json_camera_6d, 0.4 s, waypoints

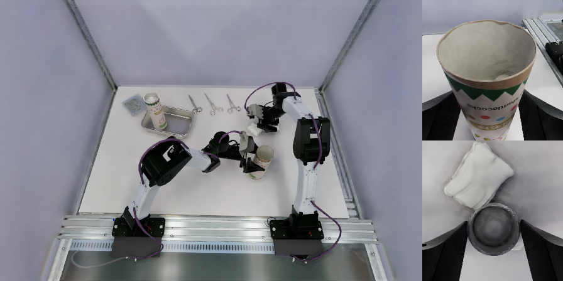R 268 -77 1130, -37 32 87, 4 -93 36, 66. L 207 82 922, 99 13 -10, -16 85 -50, 64. Camera 963, -1 -52 -86
{"right": {"position": [0.268, -0.077, 1.130], "rotation": [-0.930, -0.168, -0.328, 0.043, -0.933, 0.356], "gripper": 0.066}, "left": {"position": [0.207, 0.082, 0.922], "rotation": [-0.017, -0.512, -0.859, -0.165, 0.848, -0.503], "gripper": 0.064}}

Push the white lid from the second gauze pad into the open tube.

{"right": {"position": [0.266, -0.095, 1.094], "rotation": [-0.926, -0.191, -0.325, 0.063, -0.929, 0.366], "gripper": 0.059}, "left": {"position": [0.205, 0.082, 0.925], "rotation": [0.004, -0.531, -0.847, -0.164, 0.836, -0.524], "gripper": 0.050}}
